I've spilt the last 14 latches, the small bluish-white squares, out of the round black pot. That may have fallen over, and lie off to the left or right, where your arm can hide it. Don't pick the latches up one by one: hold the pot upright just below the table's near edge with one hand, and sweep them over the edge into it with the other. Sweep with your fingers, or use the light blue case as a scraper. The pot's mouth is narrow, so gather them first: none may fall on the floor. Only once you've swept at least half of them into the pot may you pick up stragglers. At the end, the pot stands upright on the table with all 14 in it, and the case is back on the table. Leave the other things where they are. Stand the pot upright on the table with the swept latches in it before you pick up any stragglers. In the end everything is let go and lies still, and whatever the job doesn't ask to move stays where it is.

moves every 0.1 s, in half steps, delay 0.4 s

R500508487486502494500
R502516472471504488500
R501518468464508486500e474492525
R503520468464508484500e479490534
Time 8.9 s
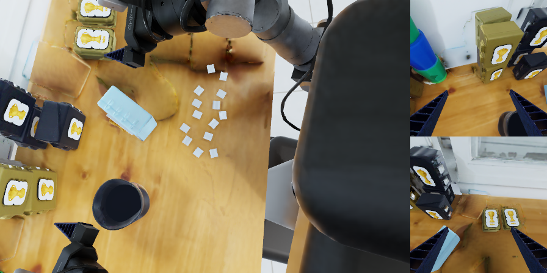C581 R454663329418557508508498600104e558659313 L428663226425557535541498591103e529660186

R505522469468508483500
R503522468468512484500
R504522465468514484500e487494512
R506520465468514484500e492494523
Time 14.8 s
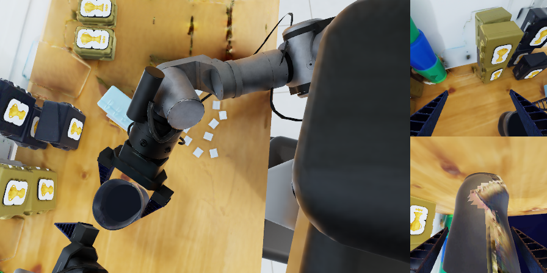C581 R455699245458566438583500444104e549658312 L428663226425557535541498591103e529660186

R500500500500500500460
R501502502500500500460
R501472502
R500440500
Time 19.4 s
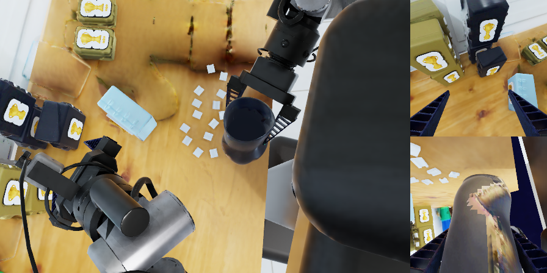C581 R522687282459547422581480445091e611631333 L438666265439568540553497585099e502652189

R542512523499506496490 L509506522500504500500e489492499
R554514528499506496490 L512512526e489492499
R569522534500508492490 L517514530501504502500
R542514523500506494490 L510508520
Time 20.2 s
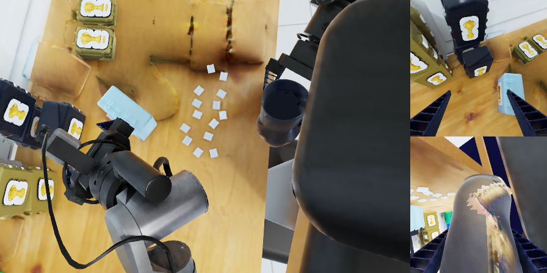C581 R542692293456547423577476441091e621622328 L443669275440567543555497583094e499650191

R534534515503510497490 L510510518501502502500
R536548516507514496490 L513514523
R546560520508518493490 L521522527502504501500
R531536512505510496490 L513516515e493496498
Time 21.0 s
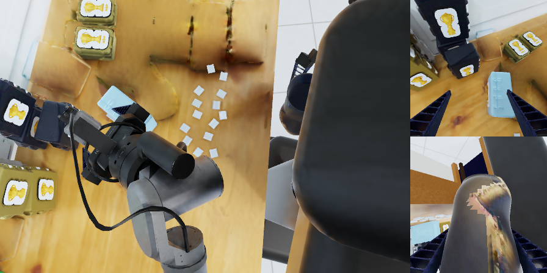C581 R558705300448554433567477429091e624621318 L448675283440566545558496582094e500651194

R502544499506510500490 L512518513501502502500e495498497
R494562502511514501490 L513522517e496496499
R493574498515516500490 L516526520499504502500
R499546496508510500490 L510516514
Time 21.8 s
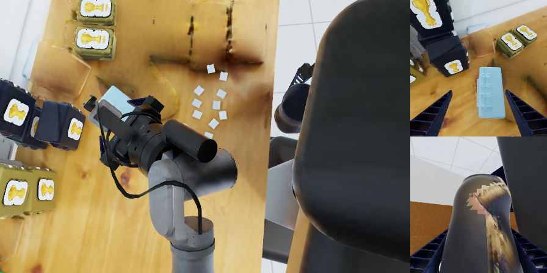C581 R559728303438563454553490416091e620631307 L453682290440565547560497580090e500650195

R484528501504506501490 L508522512499504504495
R474524504504504501490e488512510 L509528516499504504495
R469520501504504501490e489510514 L511530517499504504500
R488512495 L507520508
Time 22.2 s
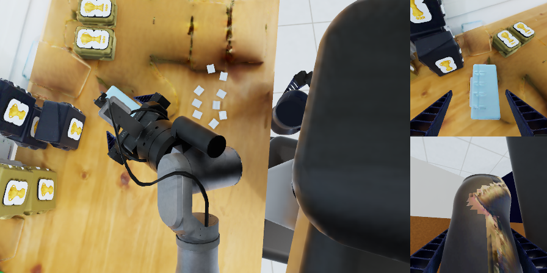C581 R557739302434566463546497411091e616637303 L456687293440563548561497579090e501651196

R489504497 L504510501
R485500500 Le484490501
R481498499 Le480488502
R485498498
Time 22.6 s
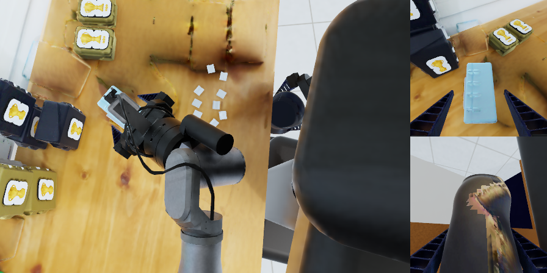C581 R552744303433567468543500410091e613640304 L457691296439561550563500578085e501651197

R487500500e501498518
R489500499e502498520
R491500497
R489498497 Le484488503
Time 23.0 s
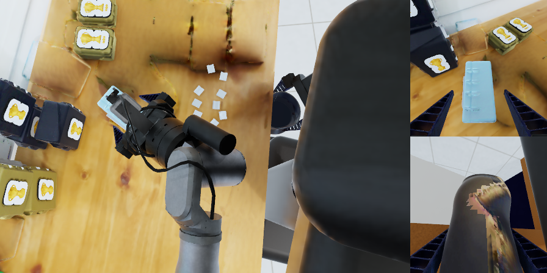C581 R549744304433567468543500410091e613640304 L457692296439561550563500578085e500650197

R494498500 Le484488503
hold
hold
hold
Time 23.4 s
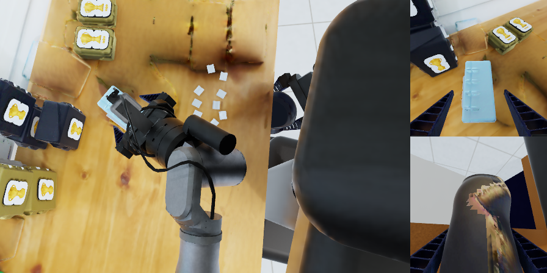C581 R546744304433567468543500410091e613640307 L458692296439561550563499578085e499650197

L500530500
L499560498
L501554496
L501546498
L501548502
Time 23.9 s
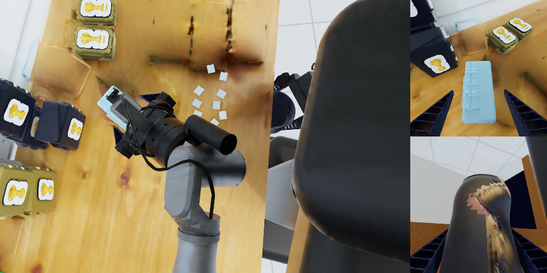C581 R546744304433567468543500410091e612640307 L457692296439561550563500578085e498649197

L501536498498500499460
L502514499498500499460
L501500502500500500460
L499498502502500499460
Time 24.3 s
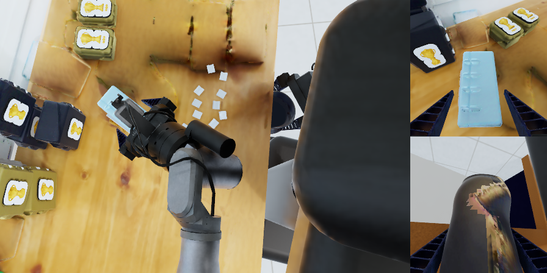C581 R546744304433567468543500410091e613640307 L457702296439561550563500578085e500651197

L498498501502500499460
L498498501500500500460
L500470500
L501444502
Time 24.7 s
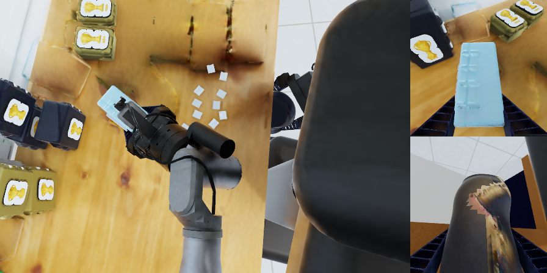C581 R546744304433567468543500410091e613640307 L458706296439562549563500578057e501651197

L518448490502514501490
L538472472502530501490
L554490459502534499490
L561488461502534499490
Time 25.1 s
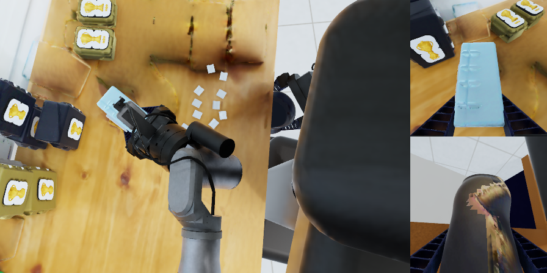C581 R546744304433567468543500410091e613640307 L458703295439563549563500578057e500650196

L543492477502522499490
L542494473500518500490
L554494463500522500490
L555498461499522498490
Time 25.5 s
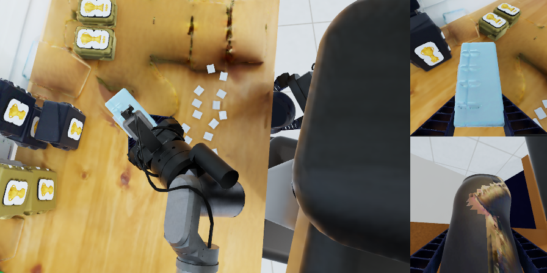C581 R546744304433567468543500410091e613640307 L465697289449562560576500565057e497647184

L550496458501522498490
L550496450502524499490
L547500448500522500490
L545498447500524500490
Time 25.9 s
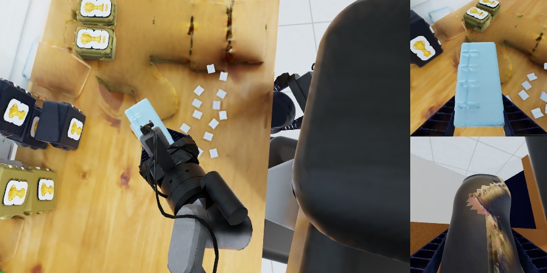C581 R546744304433567468543500410091e613640307 L474696282458562567585501552057e496642172

L539498442502528499490
L532502447499522498490
L524504453499520498490
L520500461502522499490
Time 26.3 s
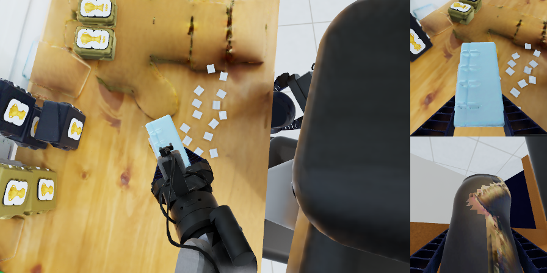C581 R546744304433567468543500410091e613640307 L483696272470562573593501538057e496635159

L511504461500518500490
L508506470498514501490
L506506477500512500490
L503504482500512500490
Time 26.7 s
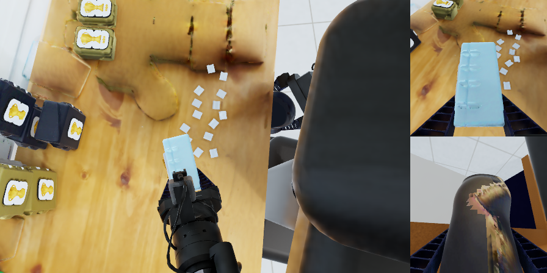C581 R546744304433567468543500410091e613640307 L489696262483561577598500522057e496624150

L501506483500510500490
L500504487500510500490
L502504487500508500490
L500502487500508500490
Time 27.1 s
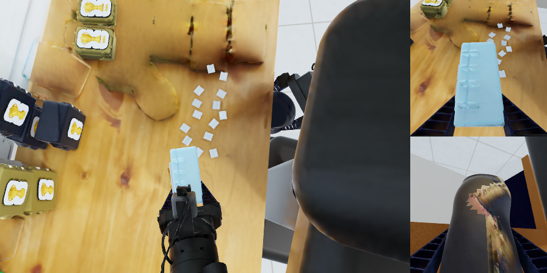C581 R546744304433567468543500410091e613640307 L491697256491562578599500511057e495617146

L502504487500508500490
L501504489500506500490
L500502494
hold
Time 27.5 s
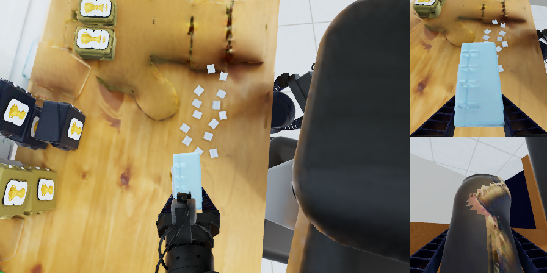C581 R546744304433567468543500410091e613640307 L492698254496561579600500505057e493614146

hold
hold
hold
L508522500500504500490
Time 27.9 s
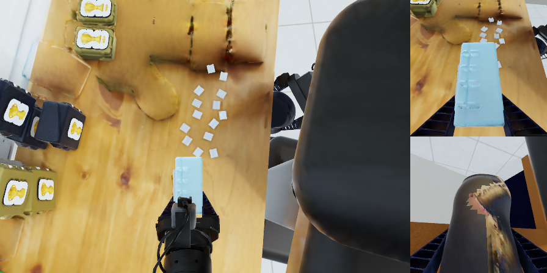C581 R546744304433567468543500410091e613640307 L492699252499561579600500501057e493612146

L517544501500510500490
L513540502500508500490
L504522505
L499508532
L496502556
L493498567
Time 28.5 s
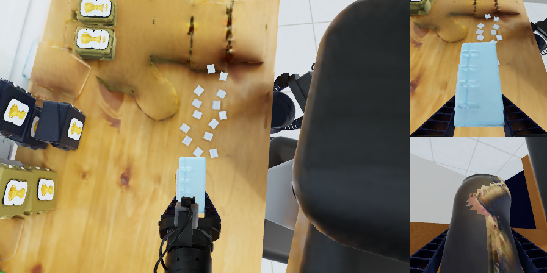C581 R546744304433567468543500410091e613640307 L493704252502561579600500498057e492615148

L492500565500498500490
L492500565
L492498565
L492498565
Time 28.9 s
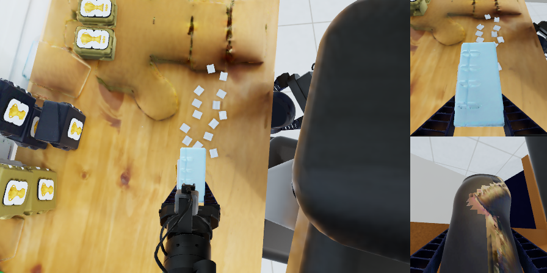C581 R546744304433567468543500410091e613640307 L493706260503561579600500497057e489619153

L492500565
L492500565
L492500563
L492500565
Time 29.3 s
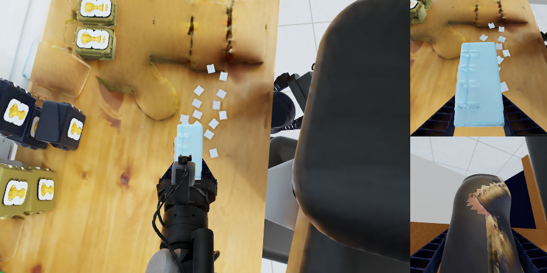C581 R546744304433567468543500410091e613640307 L491705273502561579600500498057e484623164

L492500565
L498500509
L505500453498504501490e510492455
L512502428498506499490
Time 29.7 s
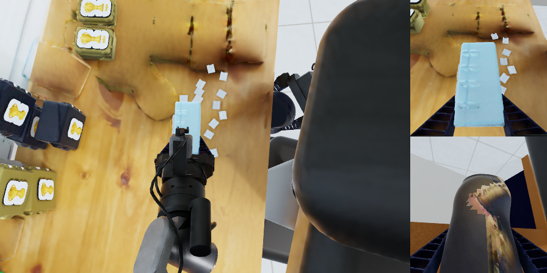C581 R546744304433567468543500410091e613640307 L490706286502561579600499498057e480626174

L515498433501506498490
L517498430502506499490
L517500430500506500490
L517500432500506500490
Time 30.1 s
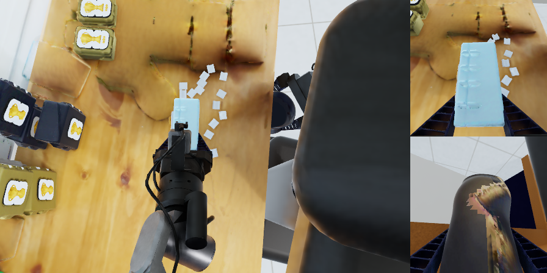C581 R546744304433567468543500410091e613640307 L490706285503562578600500496057e480625175

L515500431499506498490
L517500430499506498490
L515500431500506500490
L517500430500506500490
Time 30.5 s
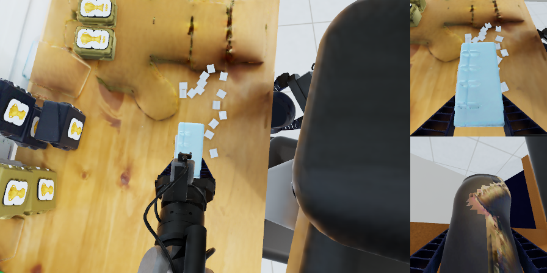C581 R546744304433567468543500410091e613640307 L492705270506562578600501492057e483621163

L515500431499506498490
L523500487
L530500543
L538498570
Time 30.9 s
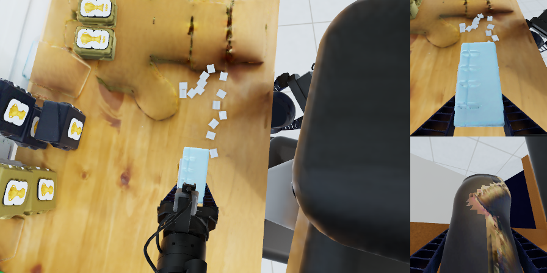C581 R546744304433567468543500410091e613640307 L494705256509562578599501488057e486615155

L537498568
L537496566
L537498566
L535496569
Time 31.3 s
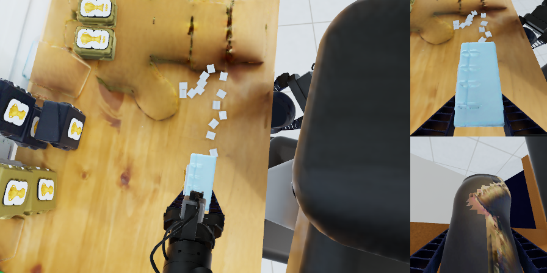C581 R546744304433567468543500410091e613640307 L498706256511562577599500486057e487615154

L535498569
L533498567e507548546
L532500566e512548547
L532498566502498499490
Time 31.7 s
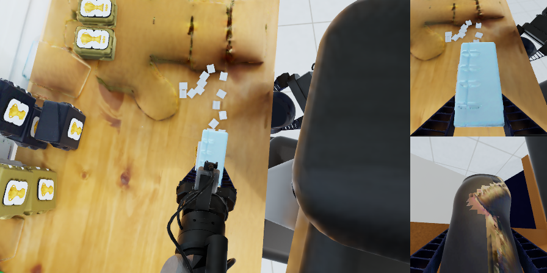C581 R546744304433567468543500410091e613640307 L505706269511562577599500486057e486624162

L532498566
L513476530
L495450491
L461460487500490500490
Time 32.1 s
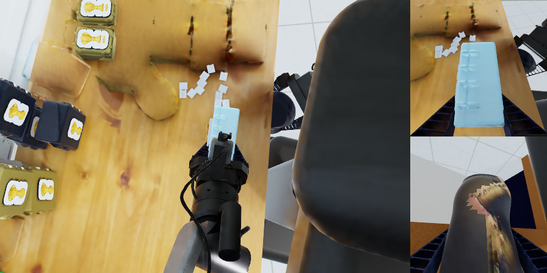C581 R546744304433567468543500410091e613640307 L511706283511562578599500485057e486632171

L440482503502482499490
L441498505500482500490
L441500513500484500490
L437498527500484500490
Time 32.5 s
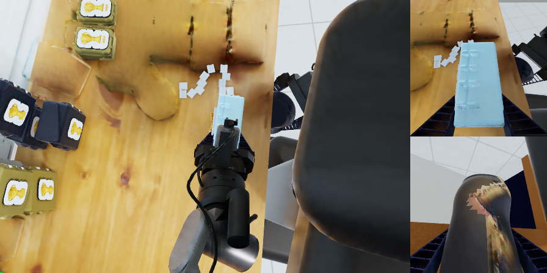C581 R546744304433567468543500410091e613640307 L512701287510562578599500487057e486634174

L439496533501486502490
L438496531501486502490
L435498528500484500490
L439498525500486500490
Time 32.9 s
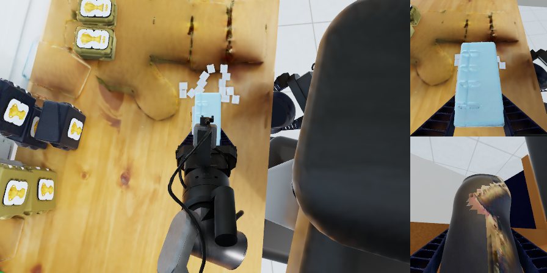C581 R546744304433567468543500410091e613640307 L500699289501562579600499499057e485633174

L463498515500492500490
L470496513500492500490
L470496513502490499490
L468496512502492501490
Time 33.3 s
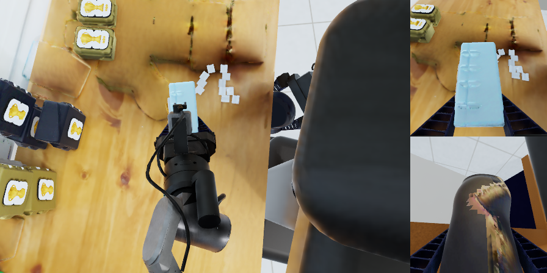C581 R546744304433567468543500410091e613640307 L488699294493562578600500510057e484633178

L476500509500494500490
L482500510500494500490
L484496509e506510505
L485498505500496500490
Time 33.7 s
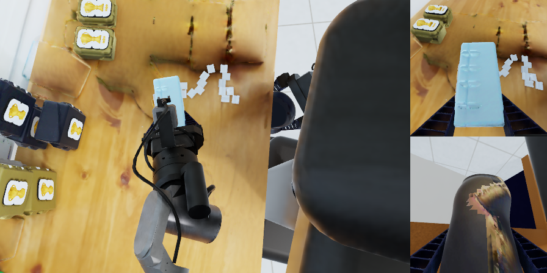C581 R546744304433567468543500410091e613640307 L481699297488562578599500516057e483633181

L487500504
L489500505500496500490
L490498507500496500490
L493498504
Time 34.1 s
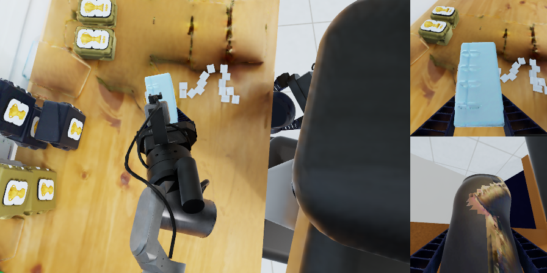C581 R546744304433567468543500410091e613640307 L477699298485562577598500519057e483634182

L496500501
hold
hold
hold
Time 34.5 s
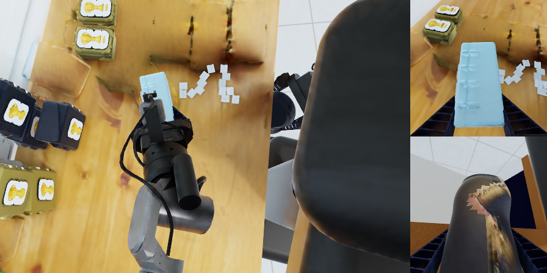C581 R546744304433567468543500410091e613640307 L475699299483562577598500521057e484634183

hold
R500500506 L499502517502510499490
R501502510 L501506531502522499490
R502502514 L497524524501522502490
R501500516 L495540510499516502490
R500500513 L502538499498506501490
R500500506 L504520499
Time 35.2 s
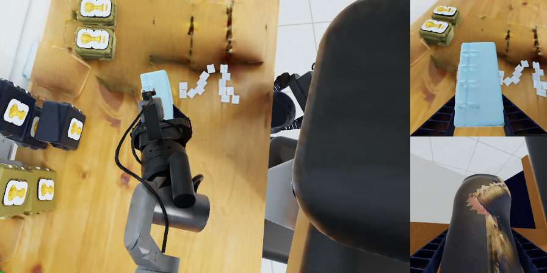C581 R546744304433567468544500410091e613640307 L475699301488561578599499516057e482633185

L534510496500504500490
Re500498513 L558504493498510501490
Re500498515 L575500492499512498490
R501502498 L570500491500512500490
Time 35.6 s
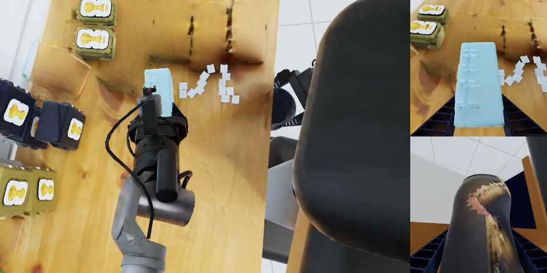C581 R546744306433567468544500410091e612640309 L475705303494561579600500507057e479630190

L572504491500512500490
L572502491500512500490
L569502492499510498490
L561500494499508498490e520522490
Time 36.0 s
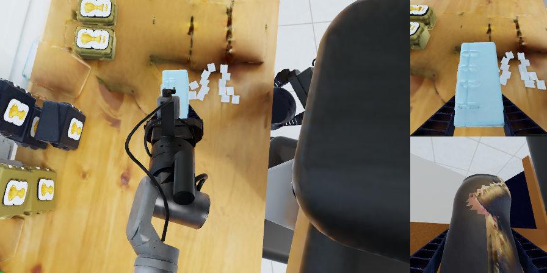C581 R546744306433567468544500410091e612640310 L485705303499562579600500501057e481632188

L549500496500508500490e519520492
L530498497
L523498499
L525500499502504499490
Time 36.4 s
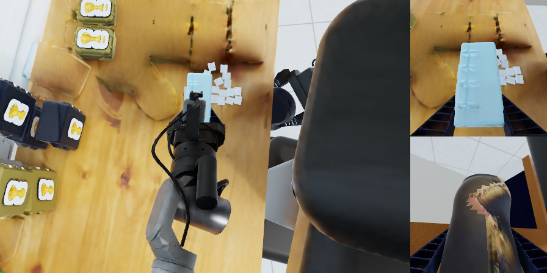C581 R546744306433567468543500410091e612640310 L498706301504562578600500494057e484636186

L527500498
L522500498
L520500496500504500490
Re500498513 L518500499
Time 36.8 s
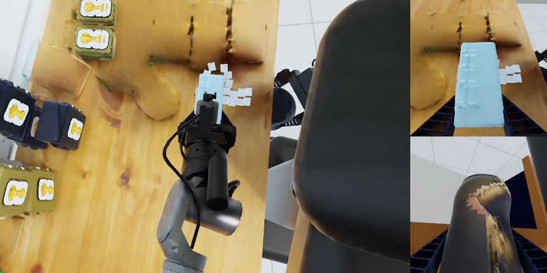C581 R546744306433567468543500410091e612640310 L504706300507562578600500491057e486638185

Re500498513 L516500499
L518498499
L516498497499502498490
L510498499
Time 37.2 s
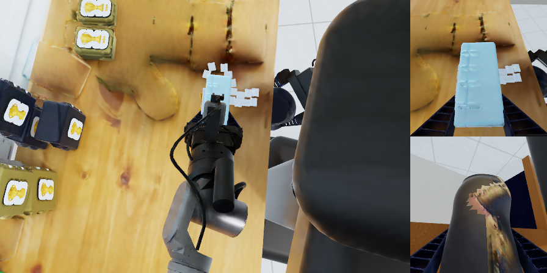C581 R546744307433567468543500410091e612640310 L507706300508561578599500489057e487639185

L504500501
hold
hold
hold
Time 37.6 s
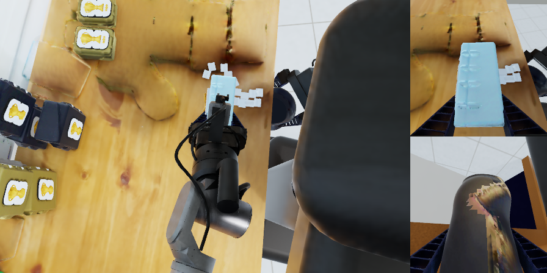C581 R546744306433567468543500410091e613639311 L509706300509562578599500488057e488640185

hold
hold
hold
hold
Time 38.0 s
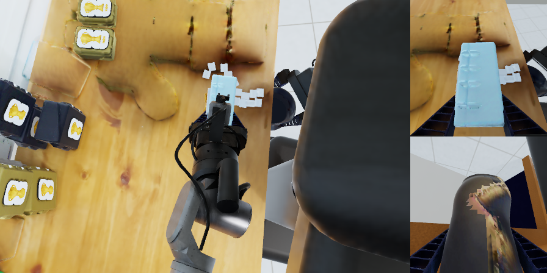C581 R546744306433567468543500410091e613639312 L510706300510562578599499488057e489640185

L518500503500486500490
L536500508500474500490
L566498503501496496490
L568498496499524498490
L561500496500536500490
L560500497500538500490
L557502495499538502490
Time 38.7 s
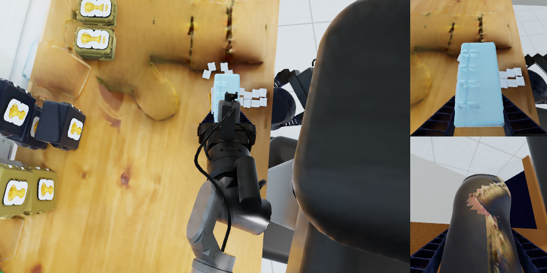C581 R546744306433567468543500410091e613639312 L515706301503562579600500496057e495646185

L558500497499538502490
L520478498500522500490
L481454499e471464500
L449464505501486502490e493490477
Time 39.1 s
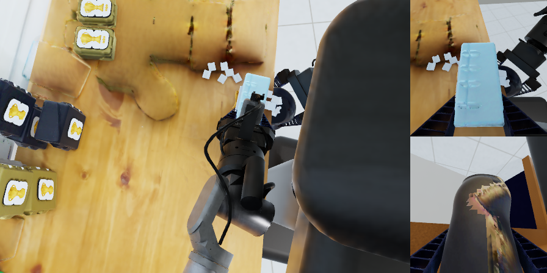C581 R546744306433567468543500410091e613639312 L529705300523561576596499472057e489641189

L432484510501474502490
L447500503500478500490
L446498508500480500490
L435498513499474498490
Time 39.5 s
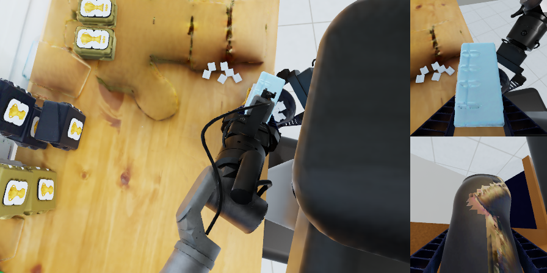C581 R546744306433567468543500410091e613639312 L530700300531562572592500461057e483635194

L441500511500478500490
L442502509500478500490
L431500512500472500490
L443500511500476500490e522522496
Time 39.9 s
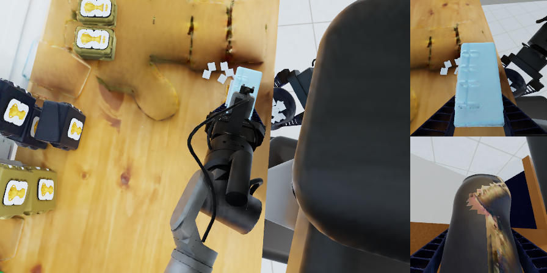C581 R546744306433567468543500410091e613639312 L519699302519562577597500476057e484636190

L451500511500478500490
L447502512500478500490
L447500512499478498490
L468500505499488498490
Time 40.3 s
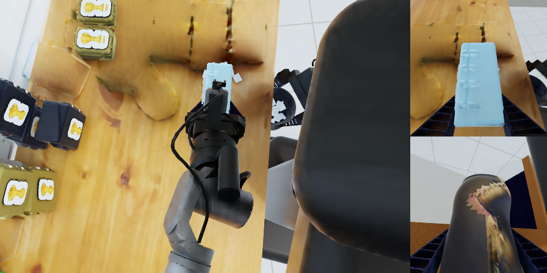C581 R546744306433567468543500410091e613639312 L506699305505561579600500493057e487639188

L474500504500490500490
L472502504498488501490
L472502504498488501490
L478500502500490500490
